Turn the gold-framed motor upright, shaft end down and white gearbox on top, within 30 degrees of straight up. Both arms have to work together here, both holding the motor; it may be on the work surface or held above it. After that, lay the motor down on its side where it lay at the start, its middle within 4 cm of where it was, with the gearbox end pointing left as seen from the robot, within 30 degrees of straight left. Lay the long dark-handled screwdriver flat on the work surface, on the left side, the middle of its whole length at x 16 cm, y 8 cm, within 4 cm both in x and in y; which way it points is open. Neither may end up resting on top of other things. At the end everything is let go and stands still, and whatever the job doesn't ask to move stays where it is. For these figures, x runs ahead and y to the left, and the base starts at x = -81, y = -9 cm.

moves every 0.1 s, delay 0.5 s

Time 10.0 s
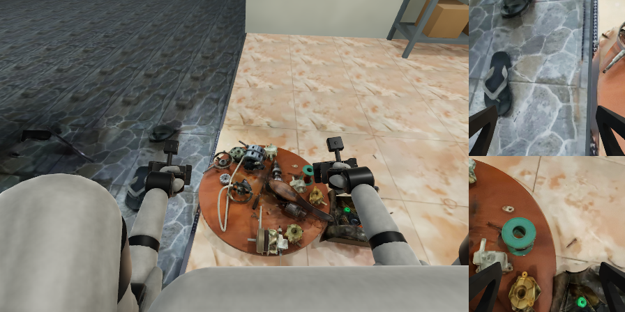C545 R583653388510567573598482503089e576599272 L444654384485566574598519503089e458600268

L505500497499502501500
L510500493498505502500
L520501484496510505500
L526505477493513507500
L518506483495509505500
L516504484496509505500
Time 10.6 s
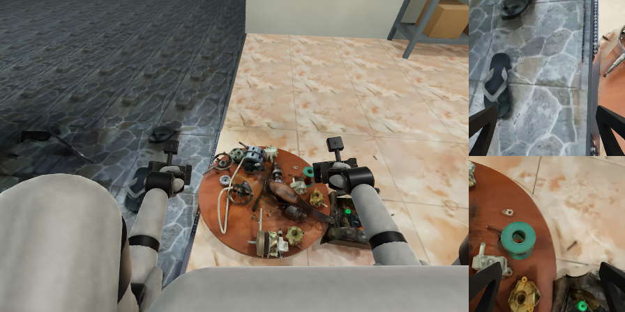C547 R583657382512567573598482501089e572603266 L444657382487566574598519501089e455603265

L522501480495512507500e490499488
L523502482495511505500e493499490
L521505481494511505500
L522503478494513507500
L521501483495511505500
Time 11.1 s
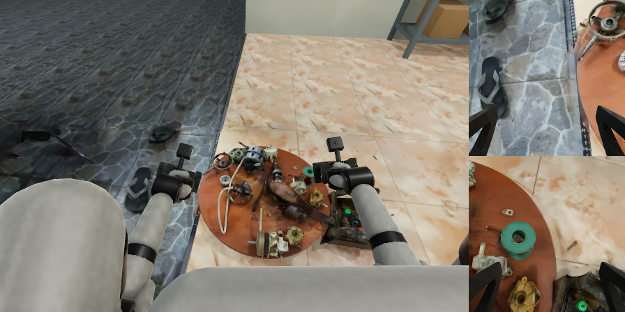C547 R583657382512567573598482501089e572603266 L453657376493569572595526484089e450603260

L519501484495510505500
L521502480494512508500
L522500484496511505500
L519499485496510505500
L519499482495512508500
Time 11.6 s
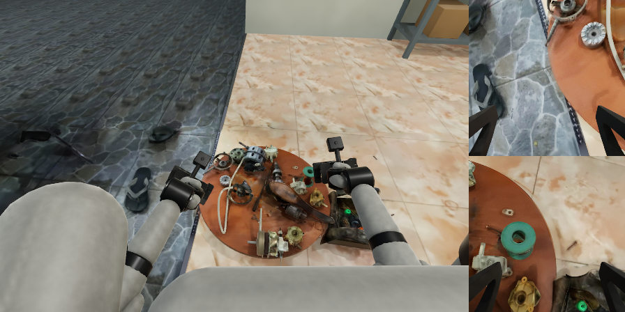C547 R583657382512567573598482501089e572603266 L466657366500574567587533462089e445602256

L522499484495511505500
L519499485496510506500
L519499483495512508500
L522499485495511505500
L519498487496510505500
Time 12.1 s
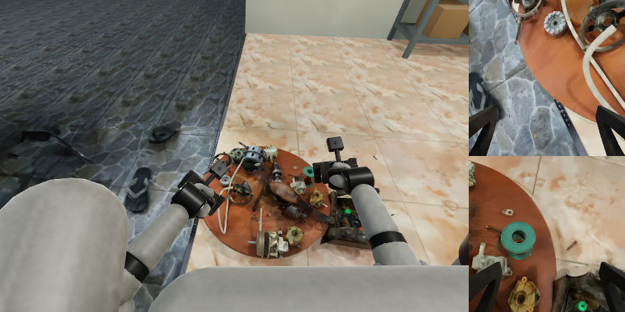C547 R583657382512567573598482501089e572603266 L476658357504580560574538444089e440598257

L519498485496512508500
L520501484496511506500
L517503487496510506500
L519506485495511508500
L520504486496510505500
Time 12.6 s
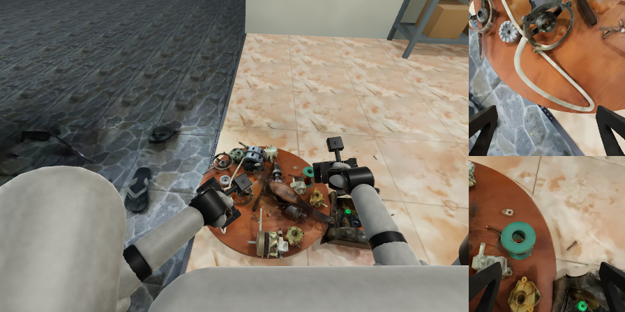C547 R583657382512567573598482501089e572603266 L489658348508585552557539428089e437594262

L521505487496510505500
L521508486496512507500
L522507485496510505500
L522506487496510505500
L521508487495511507500
